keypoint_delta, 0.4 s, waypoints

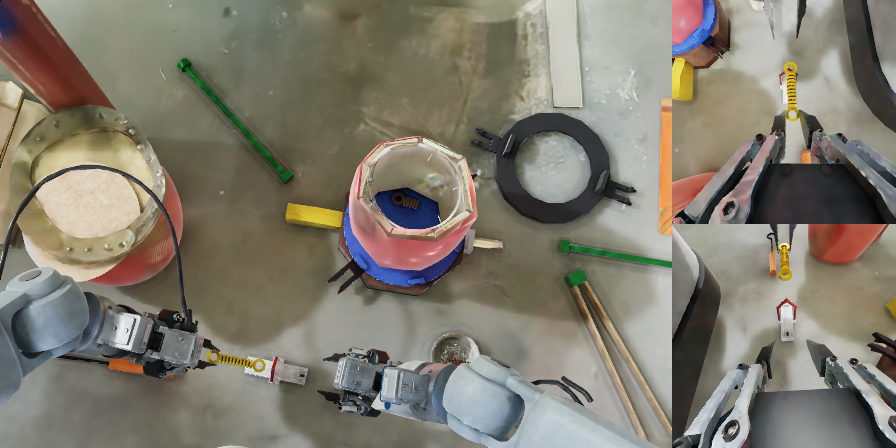R -16 1172 45, -66 74 13, 18 -1 98, 45. L -181 1138 72, 54 84 -12, -21 0 -98, 19. Camera 1247, 0 97 23, 100 0 0

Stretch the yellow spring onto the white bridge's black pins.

R478531500498499496501500505 L484518501504500521495500484
